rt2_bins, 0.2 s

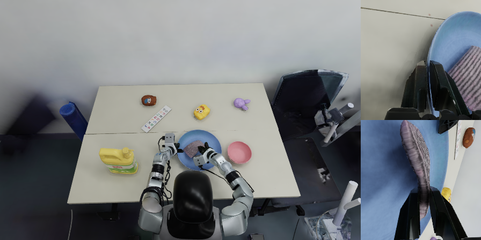R 398 -53 56, 63 47 -62, 51 34 79, 10. L 429 69 31, 69 -35 -64, -12 -92 37, 4. Camera -103 40 1098, 55 2 -84, 5 -100 1

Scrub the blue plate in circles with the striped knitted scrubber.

0 131 125 128 128 128 128 255 128 128 128 128 128 128 255
